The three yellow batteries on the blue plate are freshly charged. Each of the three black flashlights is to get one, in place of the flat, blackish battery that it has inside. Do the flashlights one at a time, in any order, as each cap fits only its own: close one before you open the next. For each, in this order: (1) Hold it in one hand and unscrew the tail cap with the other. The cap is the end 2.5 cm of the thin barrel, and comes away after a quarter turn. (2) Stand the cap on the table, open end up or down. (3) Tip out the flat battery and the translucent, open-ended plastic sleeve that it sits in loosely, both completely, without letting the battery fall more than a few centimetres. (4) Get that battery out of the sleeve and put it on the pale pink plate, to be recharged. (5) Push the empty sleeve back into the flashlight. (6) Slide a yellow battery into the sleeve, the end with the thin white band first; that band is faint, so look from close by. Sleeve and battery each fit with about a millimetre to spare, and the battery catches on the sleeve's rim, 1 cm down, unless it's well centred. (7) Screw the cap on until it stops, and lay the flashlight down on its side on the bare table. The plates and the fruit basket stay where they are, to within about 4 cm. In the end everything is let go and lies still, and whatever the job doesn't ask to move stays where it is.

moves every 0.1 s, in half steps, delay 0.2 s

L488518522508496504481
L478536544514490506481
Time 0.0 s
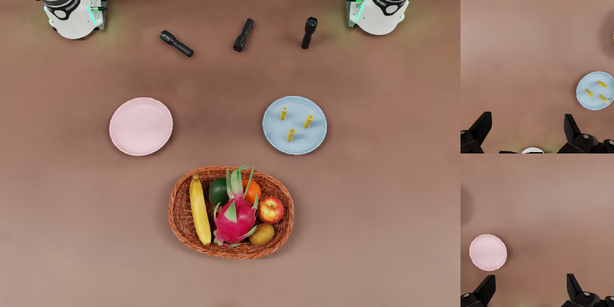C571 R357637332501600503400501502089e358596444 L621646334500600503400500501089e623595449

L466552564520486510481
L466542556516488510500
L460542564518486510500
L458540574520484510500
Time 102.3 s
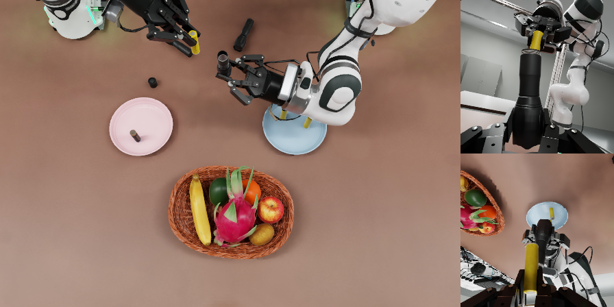C571 R477664373566572479531499595019e361595477 L488694374408468522529479593038e602618410

R514478500 L456506508
R512484498 L460506508
R510494498 L466506506
R508500498 L470504506
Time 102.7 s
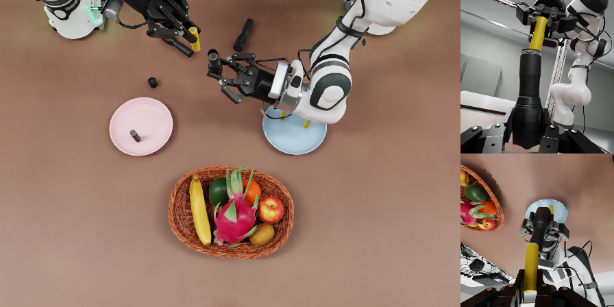C571 R478661373567571479530500596019e360595477 L483694375408468522529479593038e600619410

R506504500 L472504504
R506506498 L472504504
R504506498 L472504504
R504506496 L478506504
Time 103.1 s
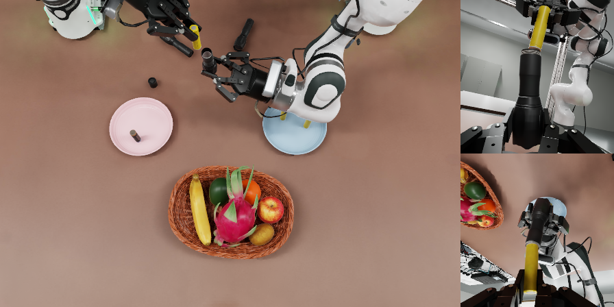C571 R478660374568570479529500596019e360595477 L480694376408468522529479593038e599619410

R504506496 L482506502
R504504496 L488506502
R504502496 L490506500
R504500498 L490504500
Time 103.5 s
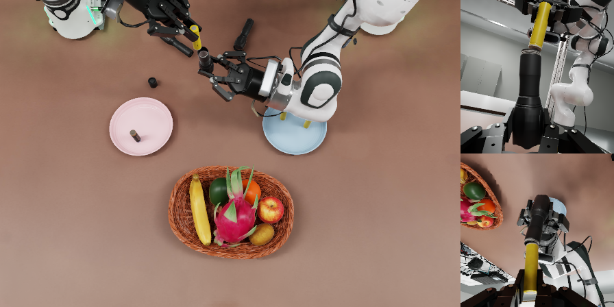C571 R478660374568571480529500596019e360595477 L478694377408468522529479593038e598620410

R502498498 L490504500
R502496498 L490504500
L494502500
hold
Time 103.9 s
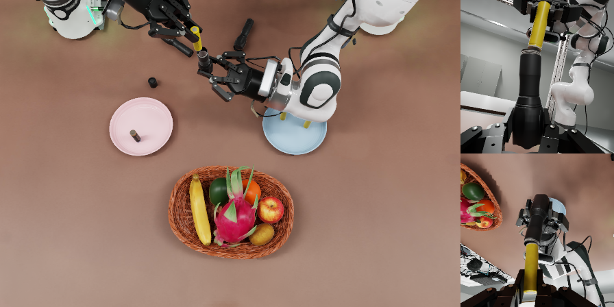C571 R479661373568571480529499596019e361595476 L477694377408469522529480594038e597620410

hold
hold
hold
hold
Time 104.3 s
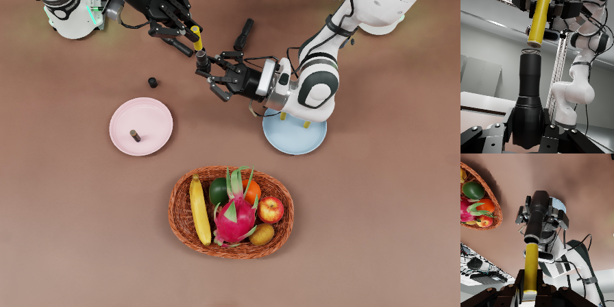C571 R479660373568570480529499596019e361595476 L476695377408469522529481594038e597620410

hold
hold
hold
hold
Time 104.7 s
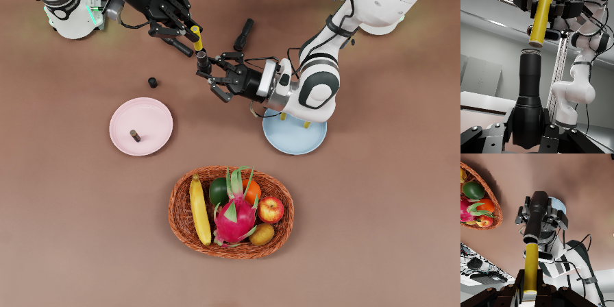C571 R479660373568570480529499596019e361595476 L477695376407469522529481594038e597620410

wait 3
R498490500500502504490 L500498502498502494490
R498480502500502506490 L500498502496502490490
R496474502500502508490 L500498502496502486490
R494486502502502508490 L502496504496504488490
R490502504502502508490 L504494506498504490490
R488512504502502510490 L504494508500504492490
R486520502502502510490 L506498508500504492490
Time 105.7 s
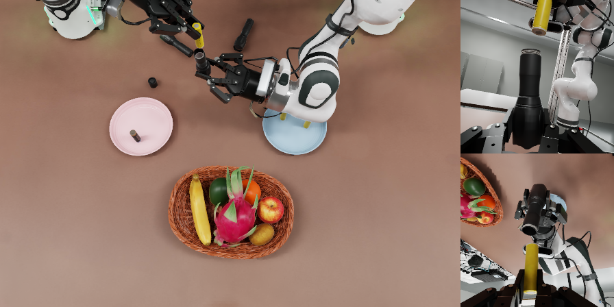C571 R480657373569570479529500596019e361595476 L476695376407472522527483595038e597620411

R486526502502502510490 L506500510502504492490
R486528502502502508490 L506498510500504494490
R486524502502502508490 L508498512500504494490
R486518502500502508490 L508500512
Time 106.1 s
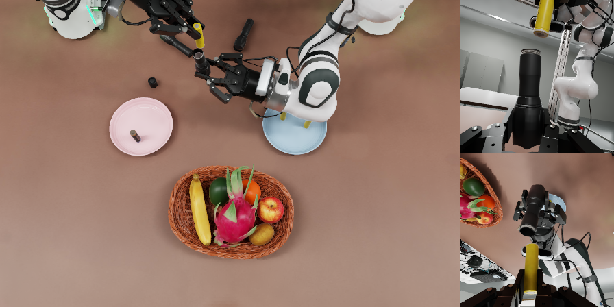C571 R480658373568570480529500596019e361595476 L476695375406473522527482595038e597619411

R486514502500502508490 L506502508
R486512502500502508490 L504502504
R486512502500502508490
R488510502500502506490
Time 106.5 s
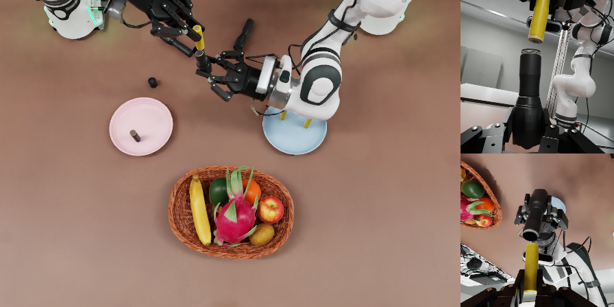C571 R480660373568571480529499596019e361595475 L477695377406476523528481594038e597617413

R490506504
R492502504
R494498504
R494496504
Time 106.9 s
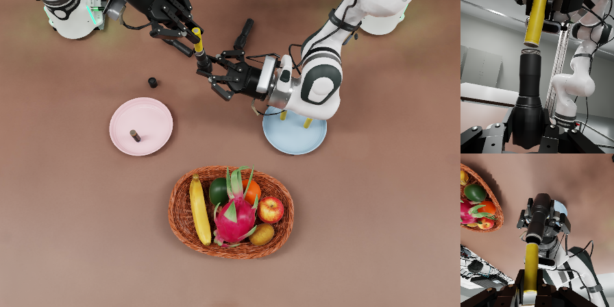C571 R479661373566572480529500596019e362595476 L477695377406476524528481594038e597617413

R496496506
R496496506
R496496504
R496496504
R496498504
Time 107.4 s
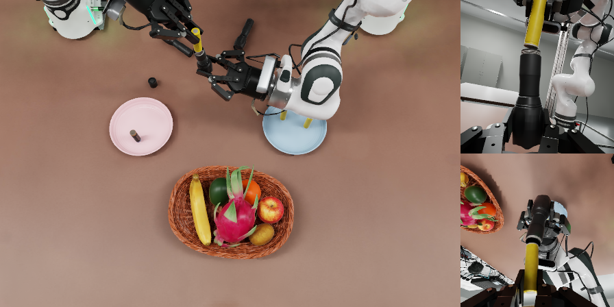C571 R479661373566573480529500596019e362595476 L477695377406476524528481594038e597617413

hold
hold
hold
hold
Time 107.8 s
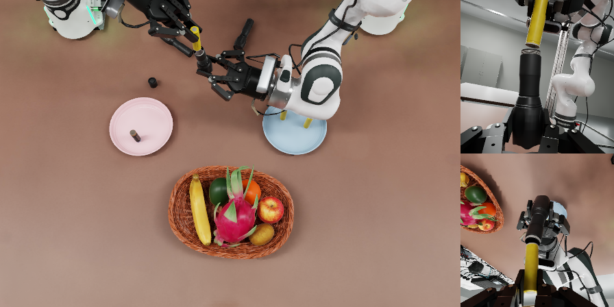C571 R478661373566573480530500596019e361595477 L477695377406476524528481594038e597617413

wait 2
R502504498
R504508498
R504514496
R506516496
R508516496
R508516494
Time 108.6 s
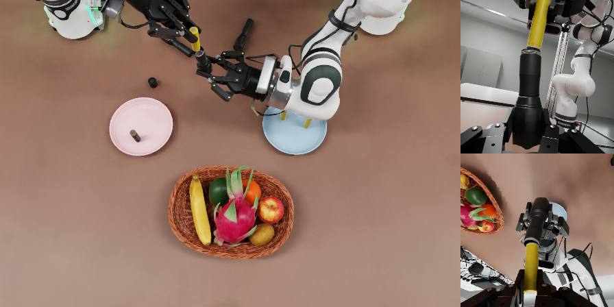C571 R478662374565573480530500596019e361595477 L477695377406476523528481594038e597617413

R510516494
R512516494
R514512494
R516510494
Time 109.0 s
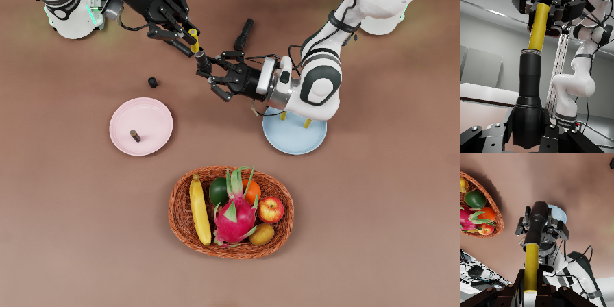C571 R477664374565574480530499595019e361595477 L477695377406476523528481594038e597617413

R518510496
R518512496
R518512496
R516512496
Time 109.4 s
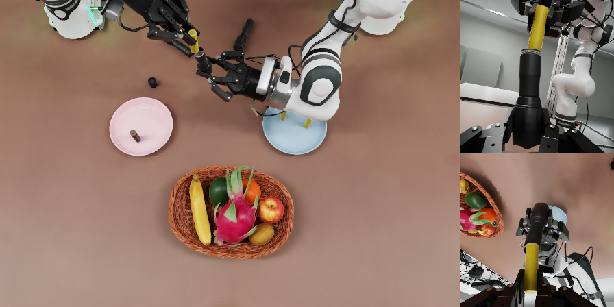C571 R477664374564574480530500595019e361595477 L477695377406476524528481594038e597617413

R516512496
R516512496
R516512498
R514512498
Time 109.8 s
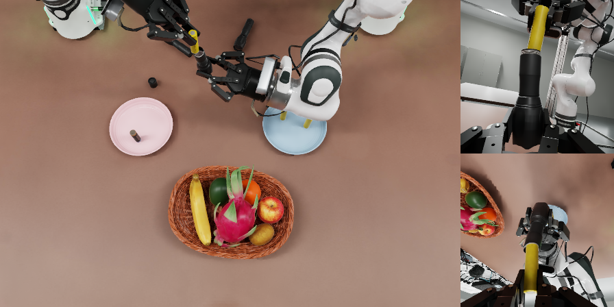C571 R477664374565573479530500595019e361595477 L477695377406476524528481594038e597617413

R512510498 L500496502
R508508500 L498494500
R506506500 L498492500
R504500498 L500496498
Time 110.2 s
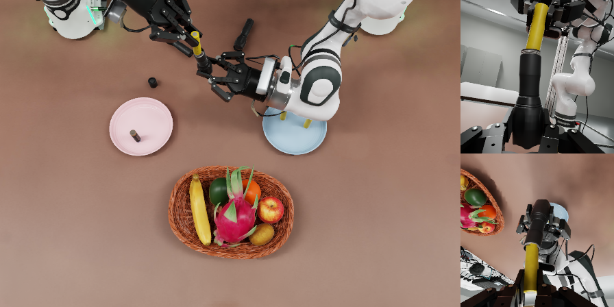C571 R478665374566572479530500595019e362595476 L477696377406476524529481594038e597618412

R502492496
R502490498
R502490498
R502490498
R500492498
R500492498
R500494498
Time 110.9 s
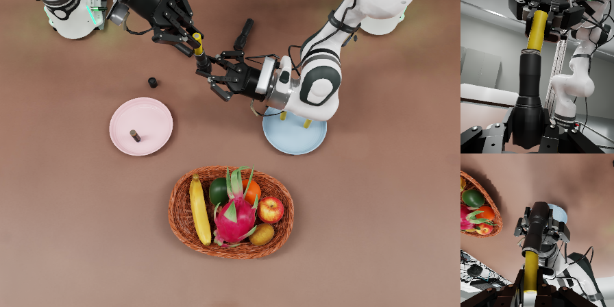C571 R479667374566573480530500596019e362595475 L477695377406475524529482594038e597618412

R500496498
hold
hold
hold
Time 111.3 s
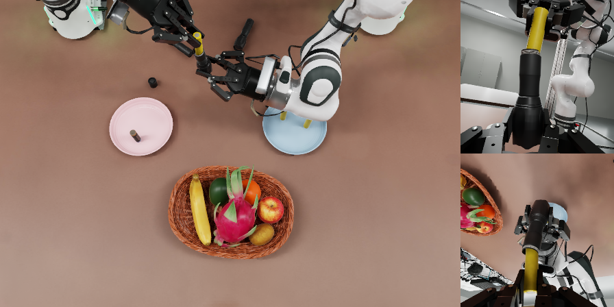C571 R479666374566572479530500596019e362595475 L477695377406475524529482594038e597618412

hold
R496506498
R494510494
R494512494
R494514494
R496516496
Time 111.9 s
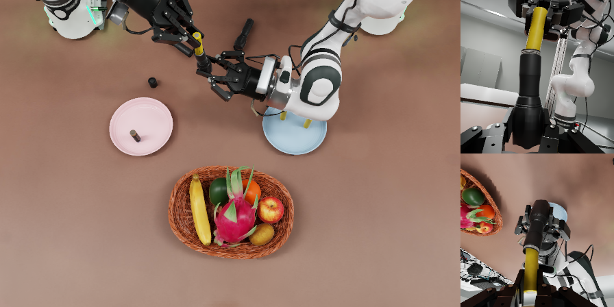C571 R479666373566572480530500596019e362595475 L477695377406475524529482594038e597617412

R496516498
R498514500
R498510500
R498508502
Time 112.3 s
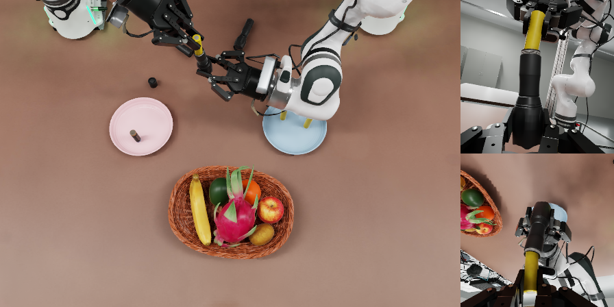C571 R479667373566572480529499596019e362595474 L477695377406476523528481594038e598617413

R498504504
R500504506
R500504508
R500502510
R500502510
R500502512
R500500512
R500502512
R500504510
R500506510
R500508510
R500506510
R500504510
R500502512
R500502512
R498504510500502500490
R498506508504502498490
R498508508506502498490
R496510506508500496490
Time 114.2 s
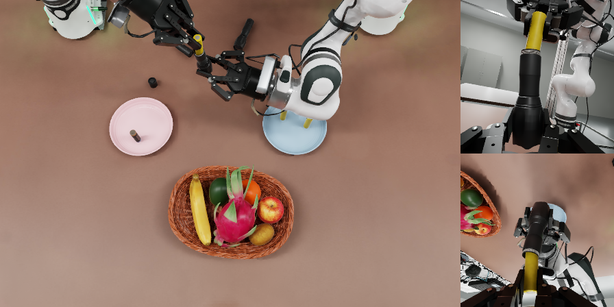C571 R479667373566572481529499596019e362595474 L477695377406476523528481594038e597617413

R496512506508500496490
R498514504508500496490
R498516502508500496490 L502500496
R498516500508500496490 L502500496
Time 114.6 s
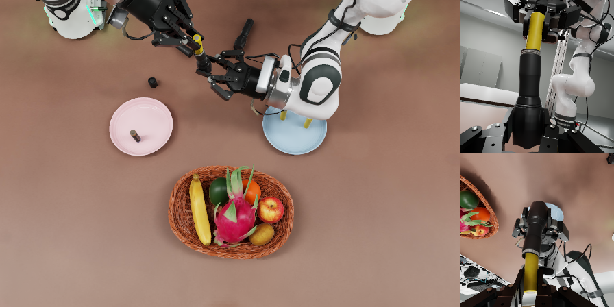C571 R479668374568572483530494595019e362595473 L476695377406476524528482594038e597617413

R500514500506500498490 L502500496
R500510502 L502500496
R502506504 L502500496
R502504504 L502500496
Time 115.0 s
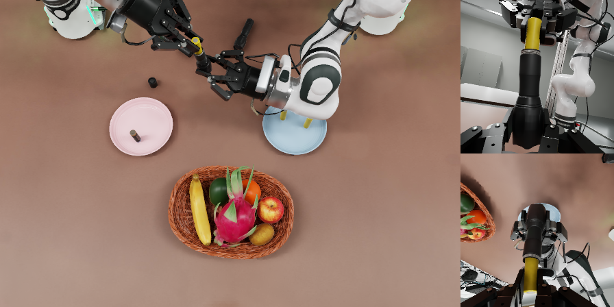C571 R478669373569571486530490595019e362594472 L476695377406476524528481594038e597617413

R502504504 L502500496
R502504502
R502504502
R502504502
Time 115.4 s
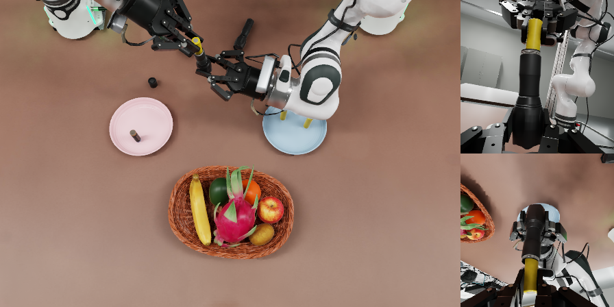C571 R478669373569571486530490595019e362594472 L476695377406476523528482594038e597617413

R502504502
hold
hold
hold
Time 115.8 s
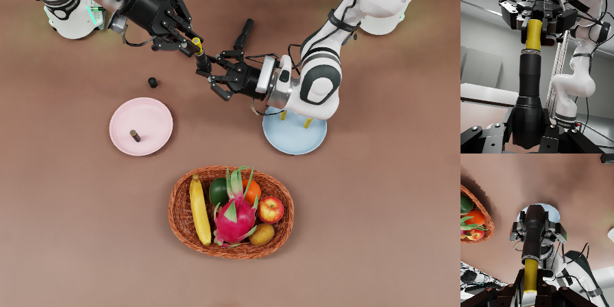C571 R478670373569571486530489595019e362594472 L476695377406476523528482594038e597617413

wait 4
R498504502504498498490
R498508500508498496490
R498510498512498494490
R498512498514498492490
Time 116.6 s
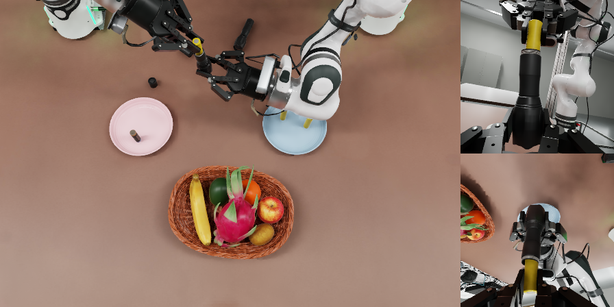C571 R479670373569571486530489595019e362594471 L477695377406476523528482594038e597617413

R498510500510498494490
R498506500508498496490
R500504500
hold
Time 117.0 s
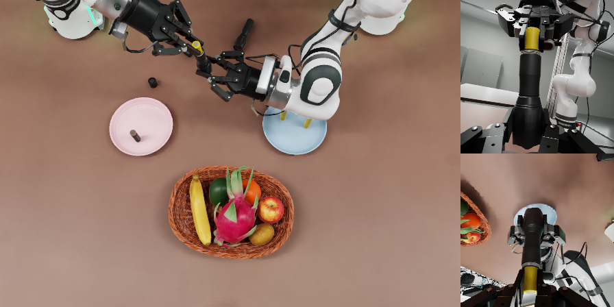C571 R478672373571570489529484594019e363594470 L477695377406476523528482594038e597617413

hold
hold
hold
hold
hold
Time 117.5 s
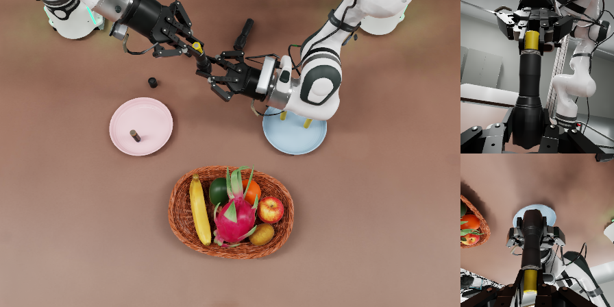C571 R478673373571569490529483594019e363594469 L477695376406476523528482594038e597617413

hold
hold
hold
hold
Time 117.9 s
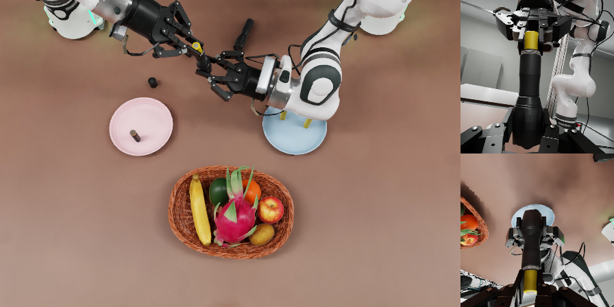C571 R478673373572569491529482594019e363594469 L477694377406476523528482594038e597617413

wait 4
R498498500498500500523
R498498500498500500523
R498500500498502500523
R498500498498502500513
